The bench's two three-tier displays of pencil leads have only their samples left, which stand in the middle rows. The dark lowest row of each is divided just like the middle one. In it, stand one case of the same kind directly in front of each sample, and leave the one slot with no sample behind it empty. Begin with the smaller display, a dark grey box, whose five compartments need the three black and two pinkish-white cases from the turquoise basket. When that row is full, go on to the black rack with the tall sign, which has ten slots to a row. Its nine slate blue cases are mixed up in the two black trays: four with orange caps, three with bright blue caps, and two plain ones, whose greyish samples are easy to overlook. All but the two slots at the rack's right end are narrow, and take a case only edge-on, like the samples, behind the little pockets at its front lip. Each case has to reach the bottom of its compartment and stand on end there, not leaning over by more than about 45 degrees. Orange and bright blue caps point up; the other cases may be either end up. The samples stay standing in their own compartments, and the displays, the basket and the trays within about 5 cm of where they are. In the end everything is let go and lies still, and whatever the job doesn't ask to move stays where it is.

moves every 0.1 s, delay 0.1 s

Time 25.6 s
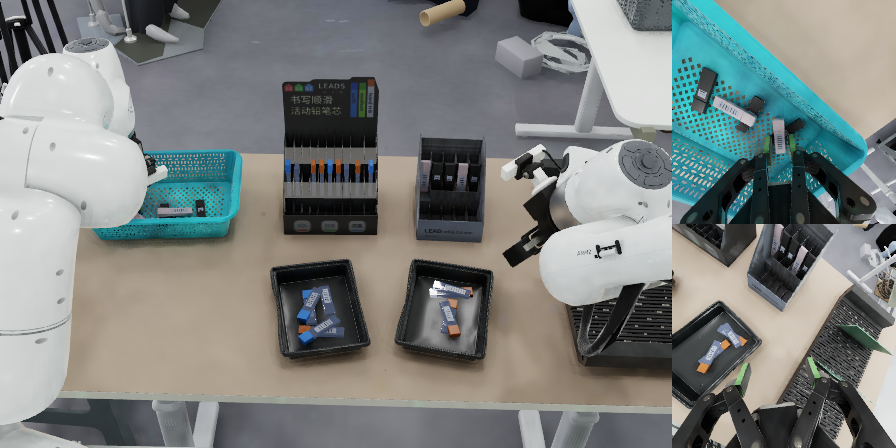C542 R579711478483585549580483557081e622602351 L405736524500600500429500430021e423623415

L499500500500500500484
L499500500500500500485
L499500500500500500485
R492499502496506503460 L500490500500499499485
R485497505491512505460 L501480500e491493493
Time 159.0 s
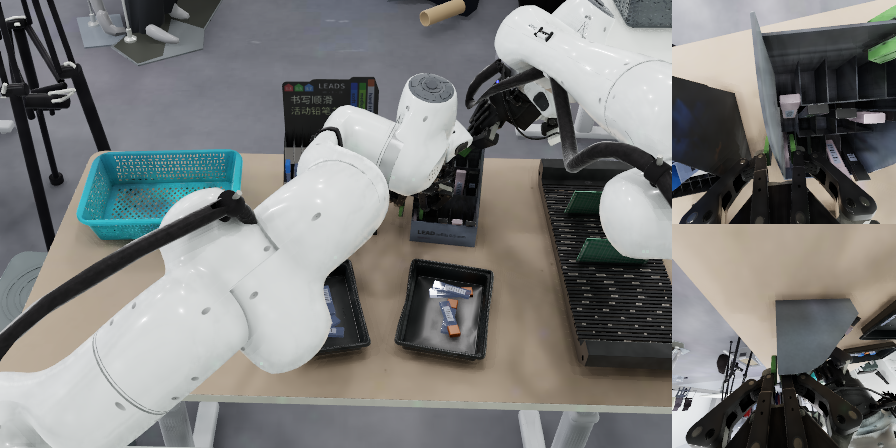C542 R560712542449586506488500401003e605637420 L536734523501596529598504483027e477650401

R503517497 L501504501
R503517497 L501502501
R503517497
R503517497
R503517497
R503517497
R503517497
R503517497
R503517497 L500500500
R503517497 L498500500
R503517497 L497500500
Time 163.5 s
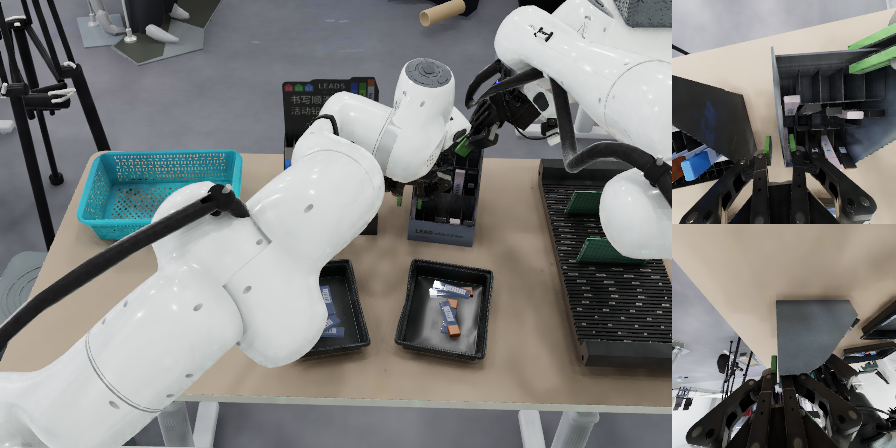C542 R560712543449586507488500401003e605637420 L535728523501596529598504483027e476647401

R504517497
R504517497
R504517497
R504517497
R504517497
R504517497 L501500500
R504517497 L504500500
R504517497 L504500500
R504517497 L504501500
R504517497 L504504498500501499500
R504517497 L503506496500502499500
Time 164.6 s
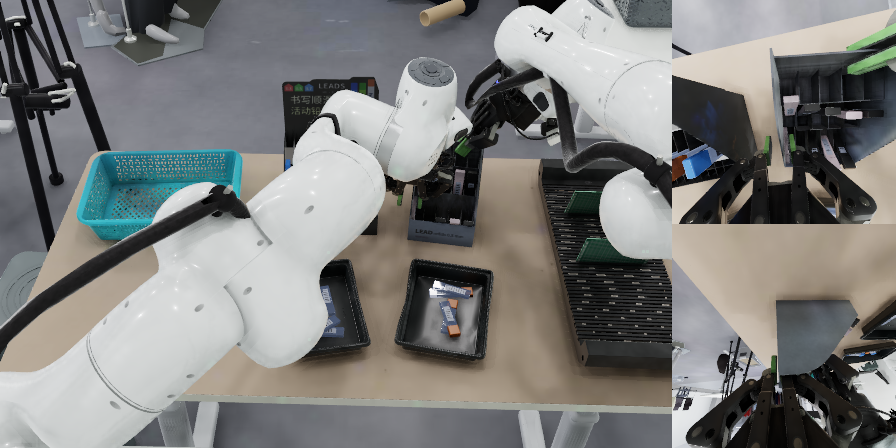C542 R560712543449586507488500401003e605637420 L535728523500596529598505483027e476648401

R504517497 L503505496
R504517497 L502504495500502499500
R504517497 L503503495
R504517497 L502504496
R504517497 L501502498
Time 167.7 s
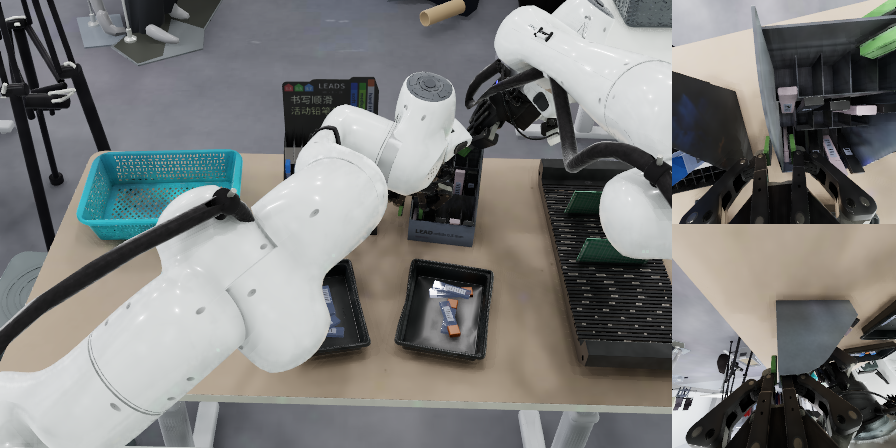C542 R560712543449586507488500401003e605637420 L536733521501596529598504482027e477648400

R504517497 L501507500
R504517497 L502507500
R504517497 L500500500
R504517497
R504517497
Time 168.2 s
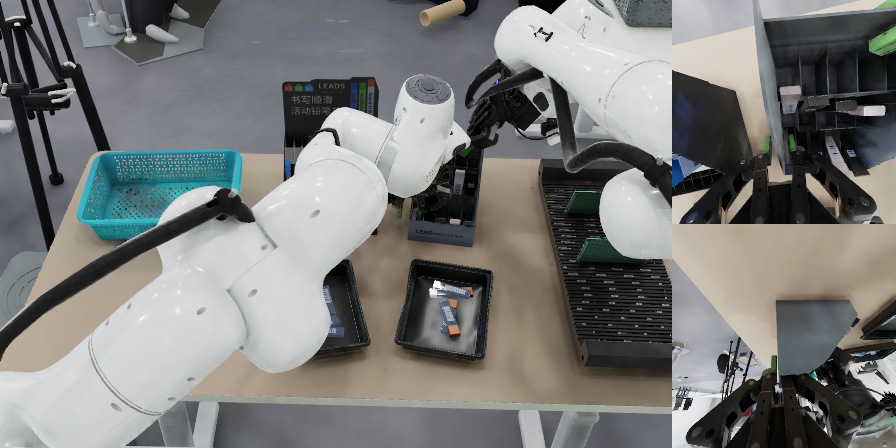C542 R560712543449586507488500401003e605637420 L536734521501596529598504482026e477649400

R504517497
R504517497
R504517497
R504517497
R504517497
R504517497
R504517497 L501502500
R504517497 L501503500
R504517497 L501505500
R504517497 L502506500
R504517497 L501504500
R503517497 L500501501
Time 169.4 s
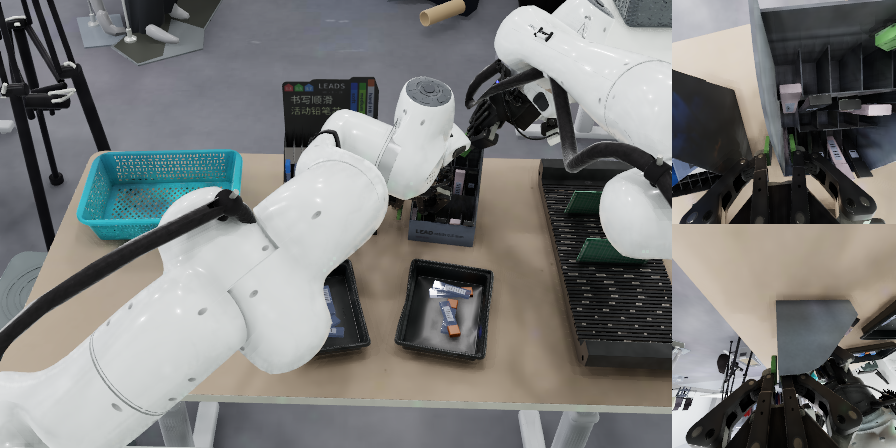C542 R560712543449586507488500401003e605637420 L535735521501596529598504482026e477649400

R503517497 L499500501500501499500
R504517497 L498500501
R504517497 L497500501
R503517497 L497500501500501500500
R503517497 L497500501
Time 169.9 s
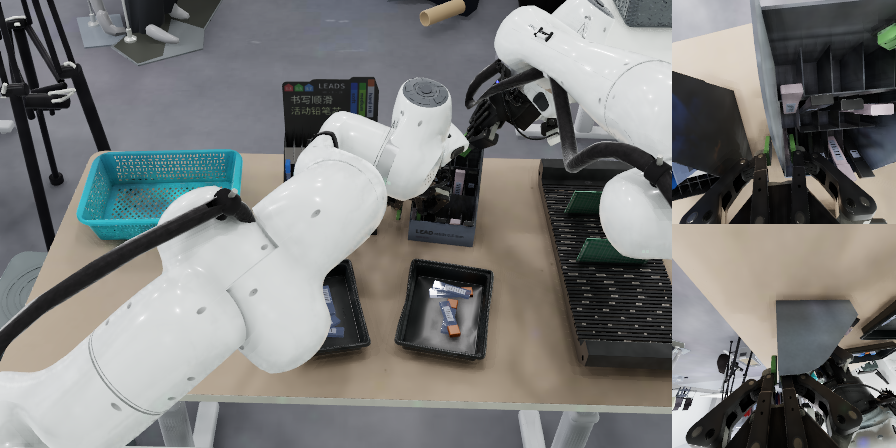C542 R560712543449586507488500401003e605637420 L535735521502596529598504481026e477649400

R504517497 L497500501
R504517497 L497500501
R504517497 L497500501
R503517497 L497500501
R503517497 L497500501
R504517497 L497500501
R504517497 L497500501
R504517497499498498497 L498498501
R503517497499497498497 L498496501
R504517496499497498497 L498494501
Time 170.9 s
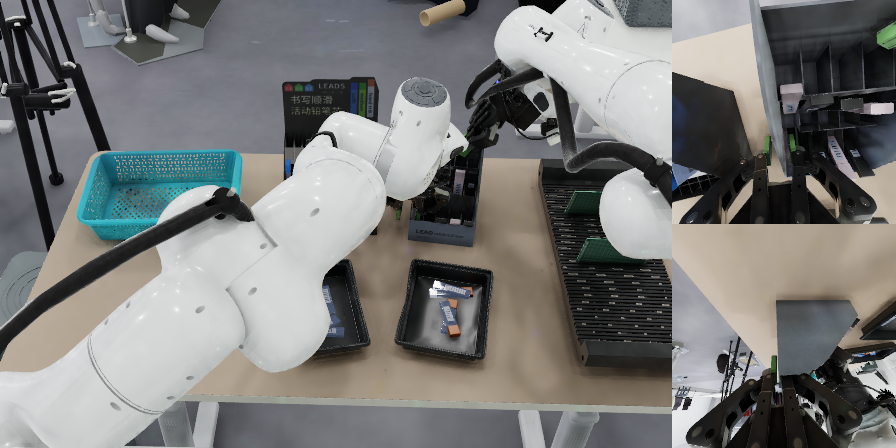C542 R560712543449586507488501401003e605637420 L535735521503596529598503480027e477648400

R503517496499496498497 L498493501
R503517496499497498497 L497494501
R504517496498498498497 L497494502
R504517496498499498497 L497494502
R503517495498499498497 L497493502
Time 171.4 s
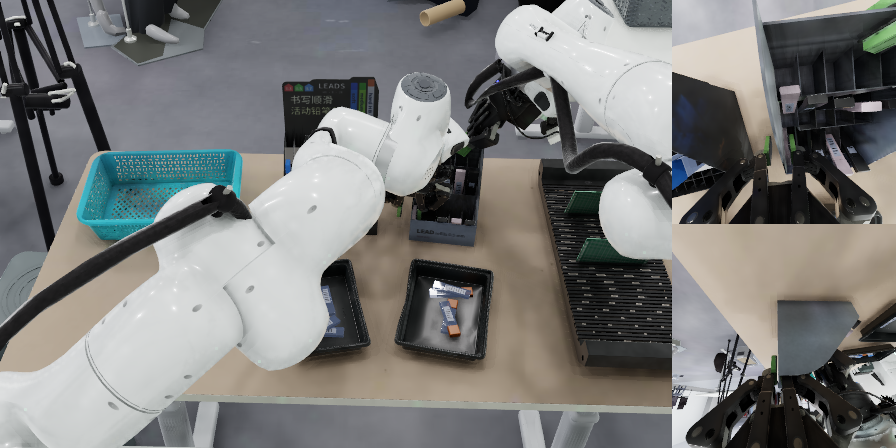C542 R560712543449586506491501400003e606638420 L536733521503596528598503480027e476647400

R503517495498499498497 L497495502
R503517495498499498497 L497497501
R504517495498499498497 L497499501
R504517495498499498497 L497499501
R503517495498499498497 L497499501
R503517495498499498497 L497499501
R504517495498499498497 L497499501
R504517495498499498497 L497499501
R503517495498498498497 L497498502
R503517495498498498497 L497498504
R504517495498499498497 L497496504
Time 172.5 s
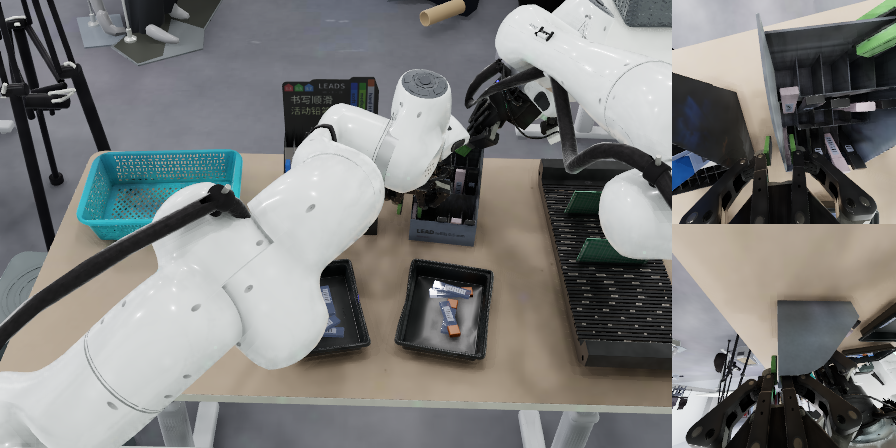C542 R560712543448586506491501400003e606638420 L536732521503596528598503480027e476647400

R504517495499499498497 L497495504
R503517495499499498497 L497495503
R504517495499498498497 L497495502
R504517495498498497496 L497495502
R504517495498498497496 L497494502
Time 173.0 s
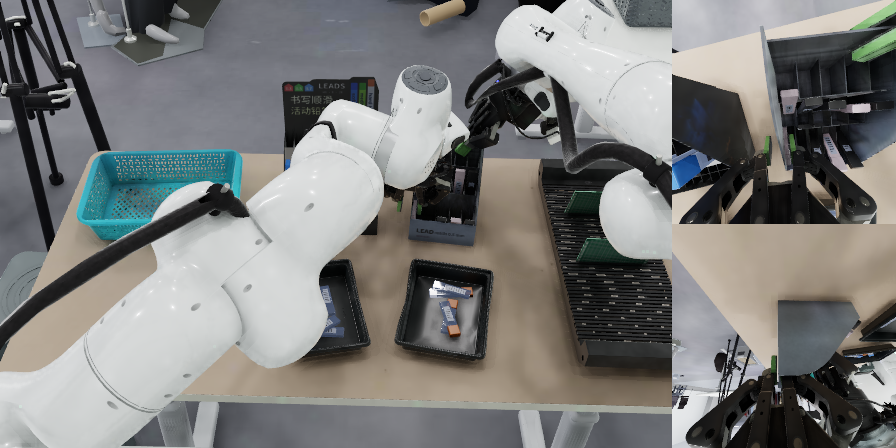C542 R560712543448585506490501400003e606638420 L535730522503596529598503480027e476647400

R504517495498499498496 L497496502
R503517494 L497498502
R503517494 L497499502
R504517494498498498496 L498499502
R504517494498498498496 L498499502
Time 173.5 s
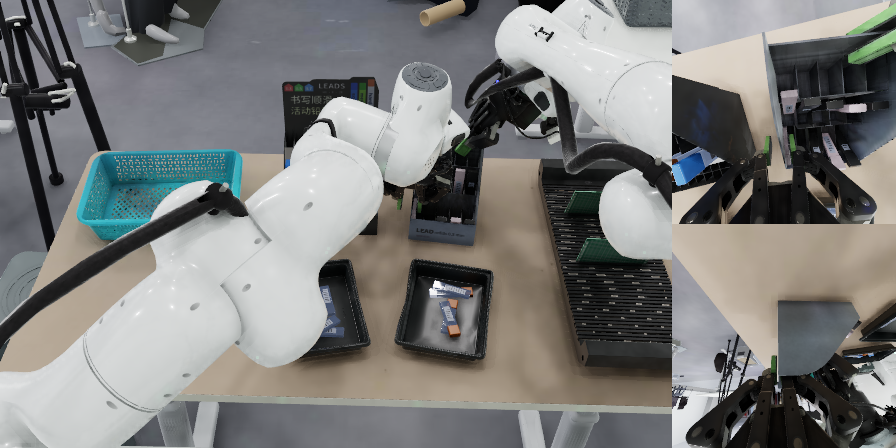C542 R560712543449586506490501400003e606638421 L535729522503596528598503480027e476646400

R504517495498498498496 L498499502
R504517495498499498496 L497499502
R503517495498499498496 L497499502
R503517495498499498496 L498497502
R504517495498499498496 L498495502
R504517495498499498496 L498493502
R504517494498498498496 L498493501
R504517494499498498496 L498494501
R504517494499498498496 L498494501
R504517495498499498496 L498494502
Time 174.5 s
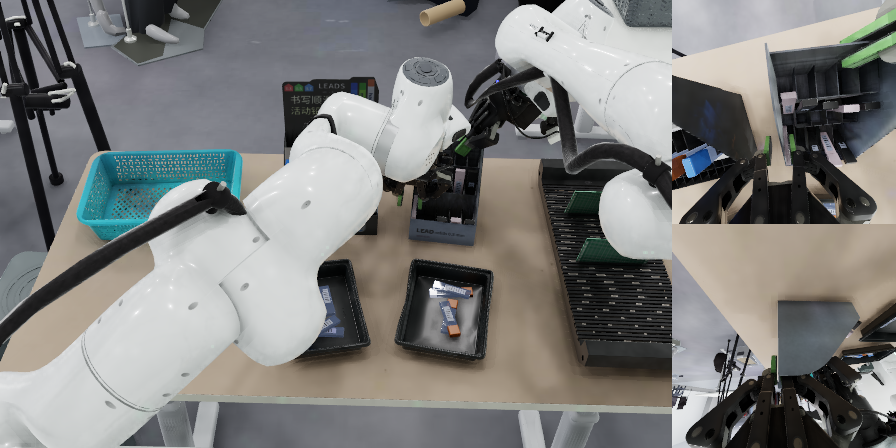C542 R560712543448585506491501400003e606638421 L536727522503596529598503480027e475646400

R504517495498499498496 L498494502
R504517495498499498496 L498495501
R504517495498499498496 L498495501
R504517495498499498496 L498494501
R504517495498499498496 L498494501
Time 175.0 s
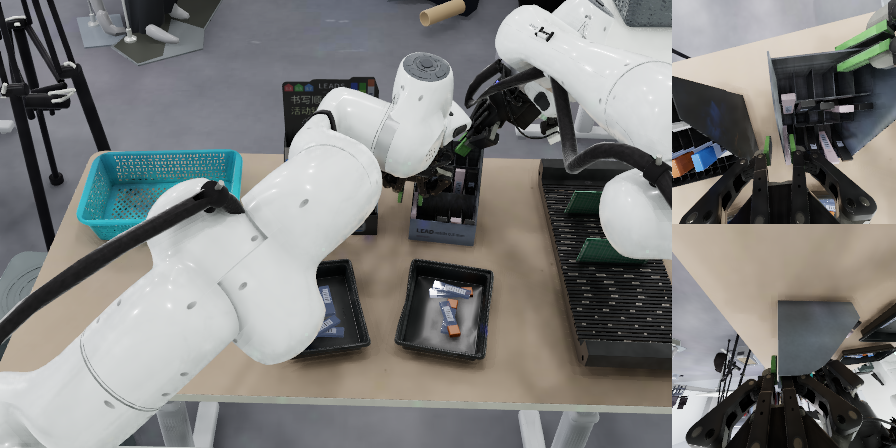C542 R560712543448585506491501400003e606638420 L536725522503596529598503480027e475645400

R504517495498499498496 L498496501
R504517495498499498496 L498498501
R504517495498499498496 L498499501
R504517495498499498496 L498499501
R504517495498499498496 L498499501
R504517495498499498496 L498499501
R504517495498499498496 L498499501
R504517495498499498496 L498499501
R504517495498499498496 L498497500
R504517495498499498496 L498495499
R504517495498499498496 L497496496
R504517495498499497496 L497498494
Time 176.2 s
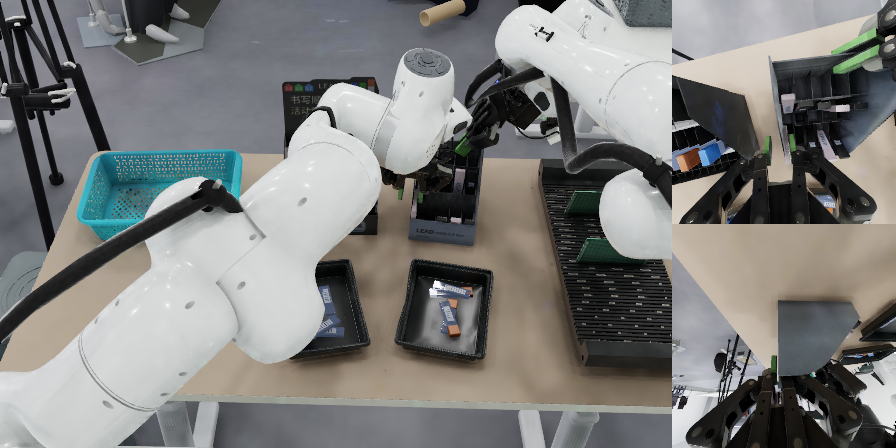C542 R560712543448585506490501400003e606638420 L535723522503596529598503480027e475645400

R504517495498499497496 L497501492
R504517495498498497496 L497502492
R504517495498498498496 L497504494
R504516495 L497506497
R504516495 L498507499
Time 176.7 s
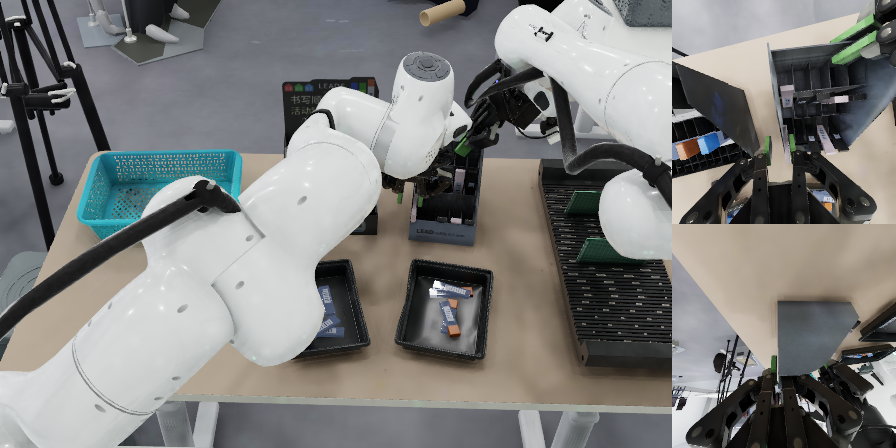C542 R560712543449586505491501400003e606638421 L535723519503596529598503480027e475642397

R504516496 L498507500
R504516496 L498508501
R504516496 L498508501
R504516496 L498508501
R504516496 L497507500
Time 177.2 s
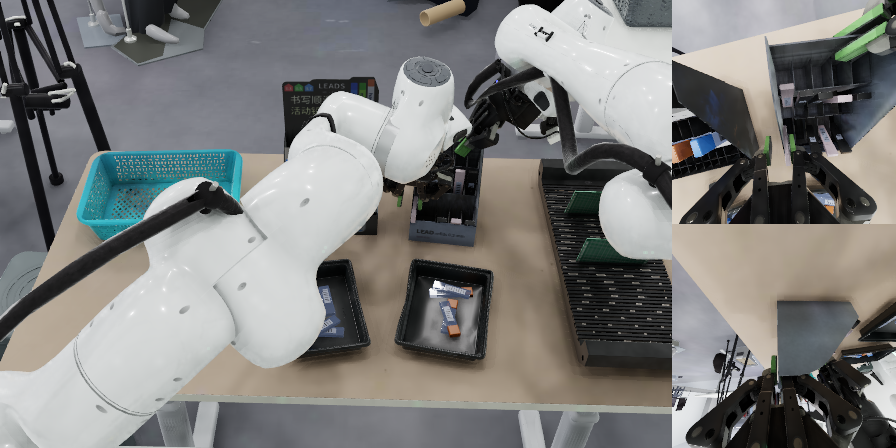C542 R560712543449586505491501400003e606638421 L535725519502596529598504480027e475643397

R504516496 L497507500
R504516496 L497508499
R504516496 L497506499
R504516496 L497505499
R504516496 L497504500
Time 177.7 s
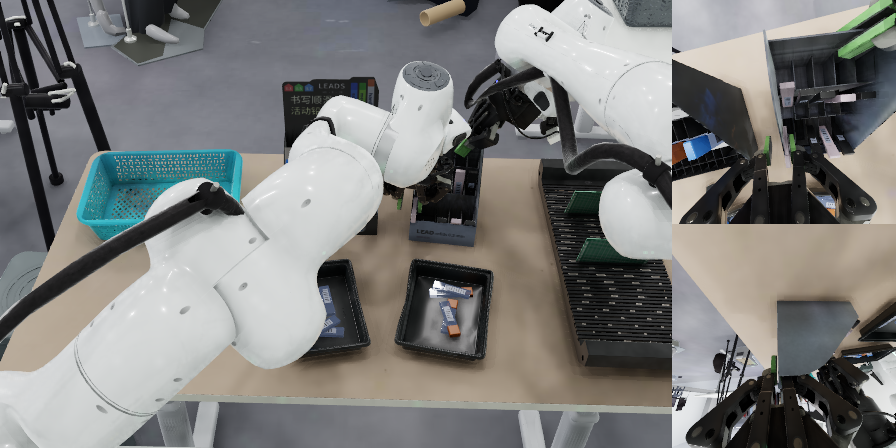C542 R560712543449586505491501400003e606638421 L535727519503596529598503480027e475643397

R504516496 L497504500
R504516496 L498504500
R504516496 L498504500
R504516496 L498504500
R504516496 L498504500
R504516496 L498503499498496501500
R504516496 L498503499496493501500
R504516496 L499502499494491502500
R504516496 L499501499494491501500
R504516496 L499503500497495501500
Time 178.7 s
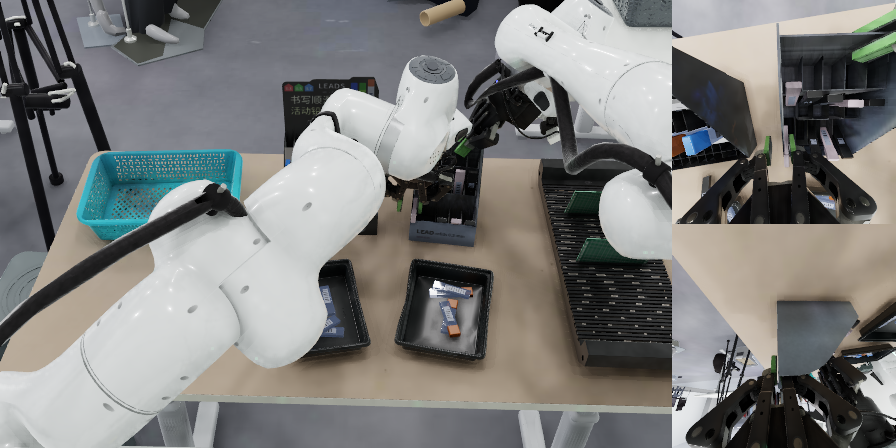C542 R560712543449586505491501400003e606638421 L535727518499597524599503490027e476645399

R504516496 L499506501
R504516496 L499508501
R504516496 L499509501
R504516496 L499508500
R504516496 L499507499
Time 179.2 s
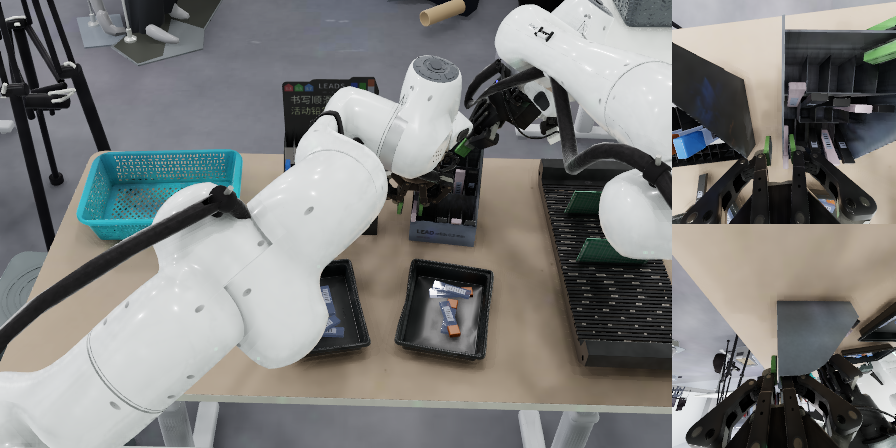C542 R560712543449586505491501400003e606638421 L535729518498597523600504493027e476648401

R504516496 L498507498
R504516496 L498507498
R504516496 L498507498
R504516496 L498506497
R504516496 L498506497
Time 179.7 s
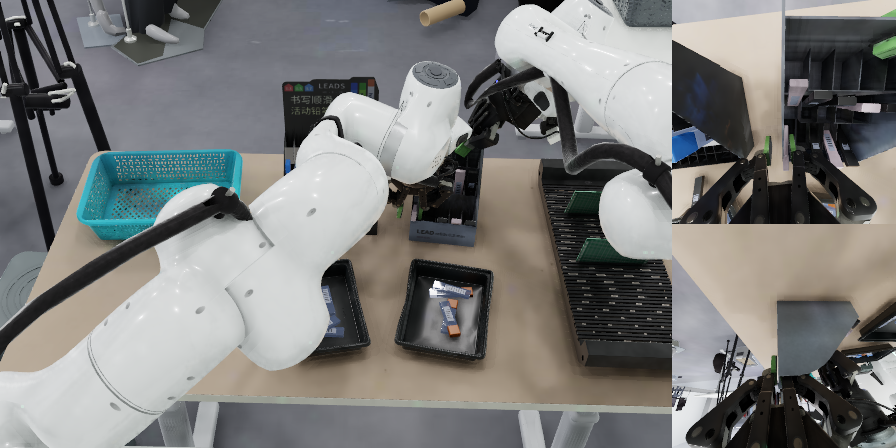C542 R560712543449586505491501400003e606638421 L535731518498597523600504493027e476648400

R504516496 L498506497
R504516496 L498506497
R504516496 L498506496
R504516496 L498505497
R504516496 L498503498
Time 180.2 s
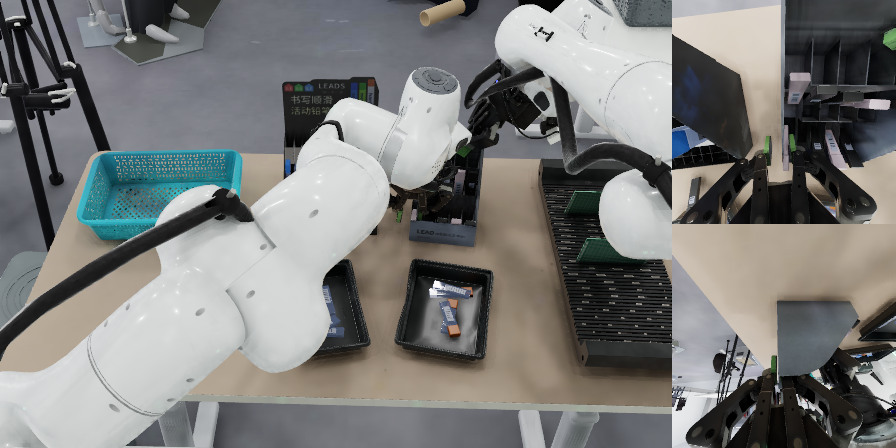C542 R560712543449586505491501400003e606638421 L535733517498597523600504493027e477648400

R504516496 L498502499
R504516496 L498502499
R504516496 L498502499
R504516496 L498502499
R504516496 L498502499
R504516496 L498502499
R504516496 L498503499496500501500
R504516496 L498504498492500501500
R504516496 L498504499492500501500
R504516496 L499505501496500501500
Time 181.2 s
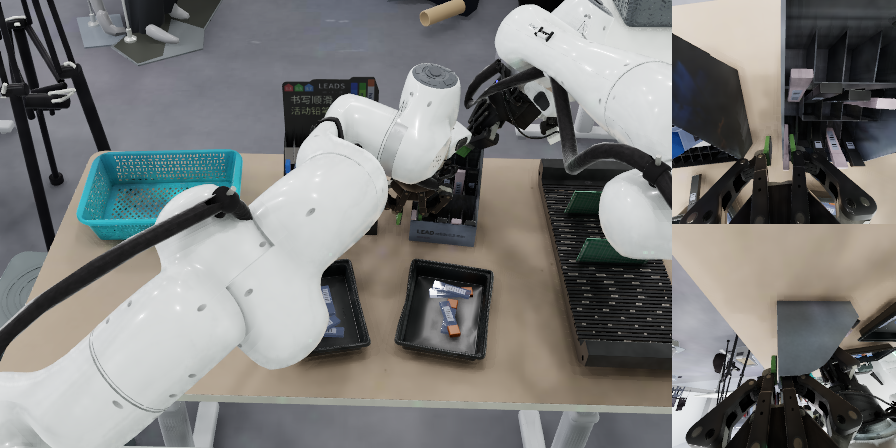C542 R560712543449586505491501400003e606638421 L535733516498599517600504492027e476649402

R504516496 L499506500498500501500
R504516496 L498506499498500501500
R504516496 L498503500
R504516496 L498502500
R504516496 L498502500
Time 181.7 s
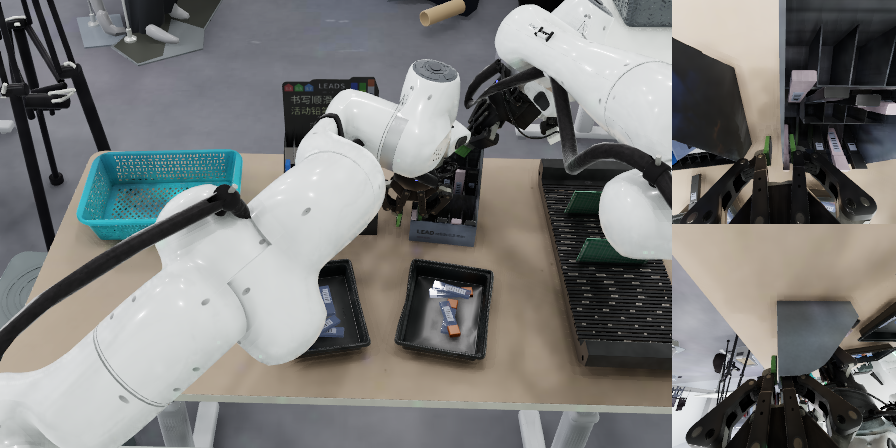C542 R560712543449586505491501400003e606638421 L535734516497599513600504492027e475652405

R504516496 L498502500
R504516496 L498502500
R504516496 L498502500
R504516496 L498502500
R504516496 L498502500
R504516496499500498496 L500502500
R504516496499501498496 L502502500
R504516496499502498496 L504502500
R504516497499502498496 L505501500
R504516498 L505498502
R504516498 L505497503
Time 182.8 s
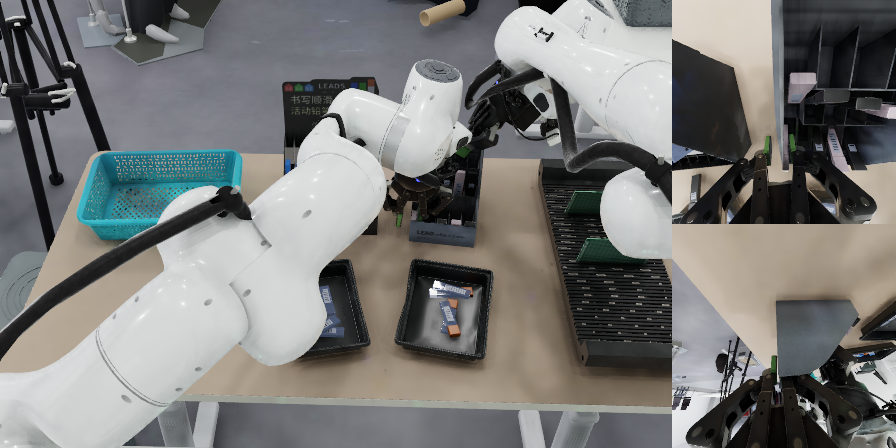C542 R560712542449586506489501401003e606637420 L535734516496599513600505492027e475653406

R504516498 L505498502
R504516498 L504500500
R504516498 L505501499
R504516498 L504501499
R504516498 L504501499
R504516498 L504501499
R504516498 L503500499
R504516498 L503500499
R504516498 L503500499
R504516498 L503500500
R504516498 L502501500
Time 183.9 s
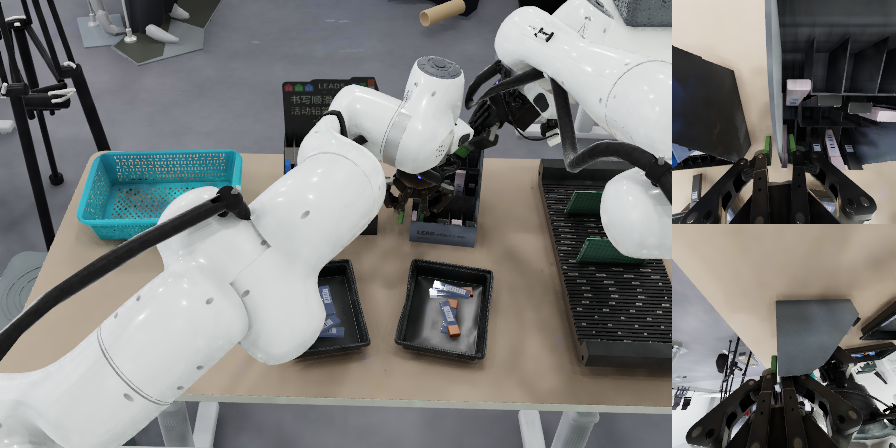C542 R560712542449586506489501401003e606637420 L536734516496599513600505492026e475654407

R504516498 L502501500
R504516498
R504516498
R504516498 L501500503
R504516498 L501501506
R504516498 L500501505
R504516498 L497501502
